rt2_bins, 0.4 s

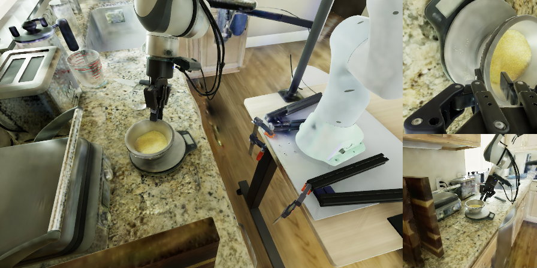R 518 -126 101, 25 44 -86, 43 75 50, 26. Camera 509 365 556, -17 -64 -75, -97 25 0

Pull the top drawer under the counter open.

0 125 127 135 125 130 128 156
